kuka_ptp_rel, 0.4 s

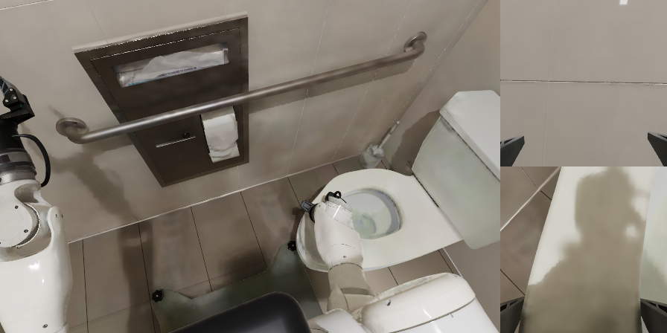R joints -90 -87 113 -61 34 34 -20, 350 -390 -375, 34 -18 -92, -74 -66 -14, 70. L joints 78 -64 -88 -98 -26 -3 11, 646 334 277, 93 11 35, 9 -99 6, 84. Camera 85 -29 691, 45 -16 -88, -33 -94 0

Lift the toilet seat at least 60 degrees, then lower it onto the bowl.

R: PTP_REL {A1 -1.26, A2 -0.15, A3 1.64, A4 -5.44, A5 1.64, A6 5.46, A7 -0.90}
R: GRIP(83.8)
